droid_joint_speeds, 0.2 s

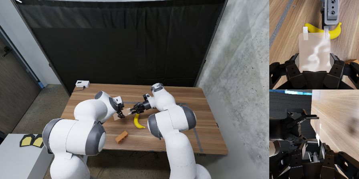R joints 31 34 -31 -110 80 84 -98, 524 14 176, -27 91 -31, 7 -30 -95, 38. L joints -16 8 5 -135 -49 147 58, 528 96 146, 14 -44 -89, -96 -29 -1, 65. Camera -75 18 1103, 67 -2 -74, -1 -100 2

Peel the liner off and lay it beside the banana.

[0.00, -0.01, 0.00, -0.01, 0.00, 0.00, 0.00, 0.55, 0.02, 0.00, -0.02, 0.00, 0.00, 0.00, 0.00, 0.36]
